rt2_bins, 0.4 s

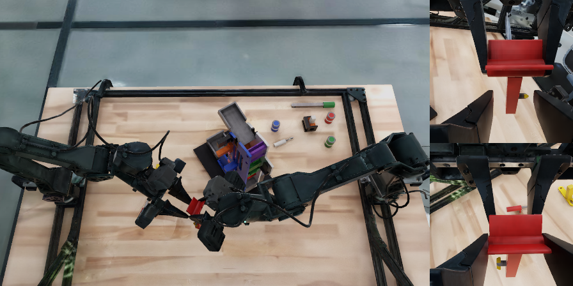R -97 58 226, 14 80 -59, 88 -37 -30, 43. L -91 87 206, -46 -81 -37, -88 36 30, 33. Camera -310 11 1041, 43 1 -90, 0 -100 -1

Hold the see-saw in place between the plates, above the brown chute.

0 128 128 128 128 128 128 255 124 122 125 128 128 128 151
